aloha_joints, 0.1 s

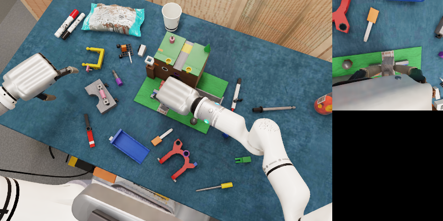R joints 39 -113 59 -58 -30 -41 -124, 345 40 98, -5 19 -98, 13 97 18, 20, tips -4 75 124, -2 120 131, -9 86 77, -27 86 72, -46 90 69. L joints -8 -61 8 -99 106 86 26, 259 328 185, 34 -16 -93, 84 -39 38, 95, tips -3 42 134, -3 153 143, 10 86 85, 28 87 81, 46 93 78. Camera 132 -46 767, 28 11 -95, 39 -92 0
[-0.138, -1.065, 0.145, -1.725, 1.851, 1.502, 0.452, 1.00, -0.003, 0.042, 0.134, -0.003, 0.153, 0.143, 0.010, 0.086, 0.085, 0.028, 0.087, 0.081, 0.046, 0.093, 0.078, 0.687, -1.967, 1.024, -1.021, -0.525, -0.716, -2.158, 0.22, -0.004, 0.075, 0.124, -0.002, 0.120, 0.131, -0.009, 0.086, 0.077, -0.027, 0.086, 0.072, -0.046, 0.090, 0.069]

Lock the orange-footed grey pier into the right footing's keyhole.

[-0.138, -1.065, 0.145, -1.725, 1.851, 1.502, 0.452, 1.00, -0.003, 0.042, 0.134, -0.003, 0.153, 0.143, 0.010, 0.086, 0.085, 0.028, 0.087, 0.081, 0.046, 0.093, 0.078, 0.908, -1.840, 0.905, -0.947, -0.579, -0.638, -1.966, 0.00, -0.004, 0.075, 0.124, -0.002, 0.120, 0.131, -0.009, 0.086, 0.077, -0.027, 0.086, 0.072, -0.046, 0.090, 0.069]
